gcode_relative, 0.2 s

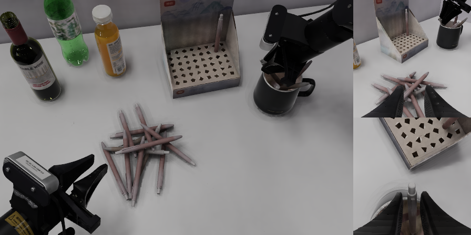R 445 -214 116, 29 38 -88, 90 -41 12, 17. L 242 140 167, 68 -66 -31, -69 -72 0, 21. Camera 13 38 697, 49 -7 -87, -13 -99 0

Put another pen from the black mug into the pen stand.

T1 G91 G1 X0.6 Y-0.5 Z-2.0 A-0.1 B-0.1 C0.0 S16.5
T2 G91 G1 X0.0 Y0.0 Z0.0 A0.0 B0.0 C0.0 S20.9
